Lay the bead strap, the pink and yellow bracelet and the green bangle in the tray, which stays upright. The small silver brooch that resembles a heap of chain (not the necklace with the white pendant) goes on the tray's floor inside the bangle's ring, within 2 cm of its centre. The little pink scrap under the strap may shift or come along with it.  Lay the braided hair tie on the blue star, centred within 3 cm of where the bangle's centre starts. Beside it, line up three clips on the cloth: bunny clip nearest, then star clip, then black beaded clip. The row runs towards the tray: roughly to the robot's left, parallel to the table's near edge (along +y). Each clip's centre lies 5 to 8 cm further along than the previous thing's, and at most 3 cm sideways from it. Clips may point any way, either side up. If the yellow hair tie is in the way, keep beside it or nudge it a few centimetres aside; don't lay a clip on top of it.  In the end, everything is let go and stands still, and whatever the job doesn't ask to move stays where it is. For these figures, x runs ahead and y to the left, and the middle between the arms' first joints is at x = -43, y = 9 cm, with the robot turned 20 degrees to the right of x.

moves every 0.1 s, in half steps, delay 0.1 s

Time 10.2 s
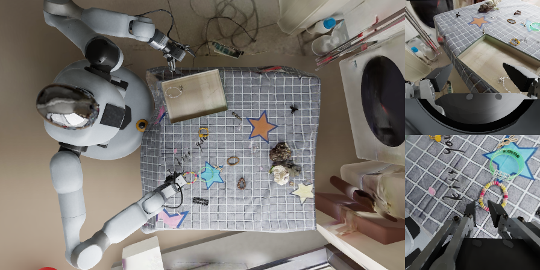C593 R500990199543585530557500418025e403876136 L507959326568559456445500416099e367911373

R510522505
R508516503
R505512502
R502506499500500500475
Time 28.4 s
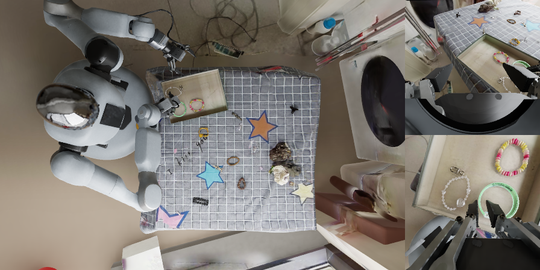C593 R489990285535591522552501415026e459899179 L507959326568559456445500416099e367911373

R501436408501514497500e456468414
R500448384500524500500e435476405
R500458378502532499500
R499468374502538499500
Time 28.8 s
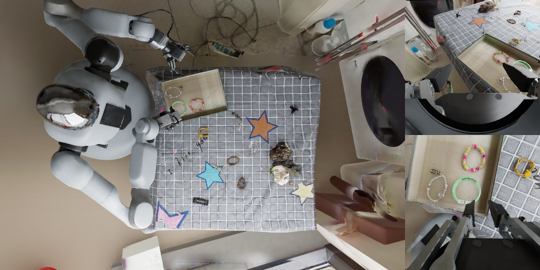C593 R490980266538591517540500408028e451894165 L507959326568559456445500416099e367911373

R495474371500540500500
R497480370500540500500
R499484370500542500500e403492439
R500488367499544498500e403498447
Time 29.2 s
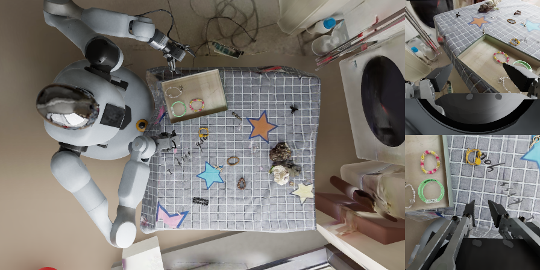C593 R490976238542591505511500401028e434889149 L507959326568559456445500416099e367911373

R499492370500544500500
R499496370500544500500
R502498366500546500500
R501504364500546500500
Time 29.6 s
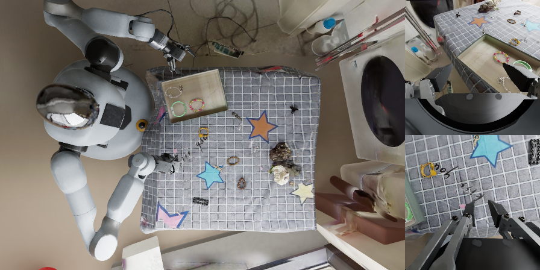C593 R490975211541591492479500402028e416887140 L507959326568559456445500416099e367911373

R505506363499544498500e425496484
R503512364500544500500e431500488
R501516363500544500500
R503518364500540500500
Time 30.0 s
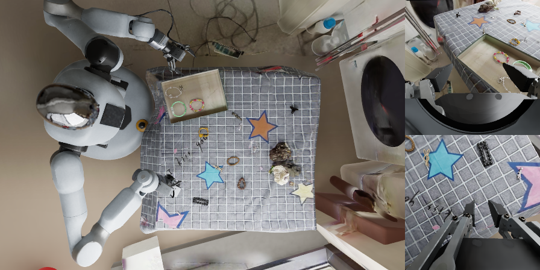C593 R490977183537591479449501414028e402884137 L507959326568559456445500416099e367911373

R502524366498538501500
R503524390498528501500
R500526416500518500500e477508500
R498520445500510500500e481512501
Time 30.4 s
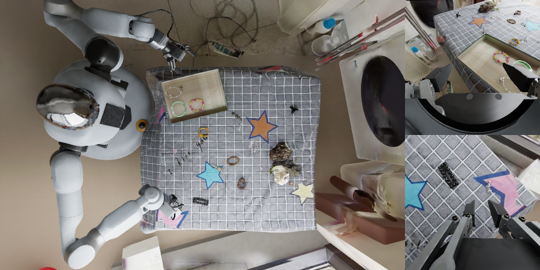C593 R491982158531591471430501428028e395883136 L507959326568559456445500416099e367911373

R498518462
R500508483
R497502493
hold
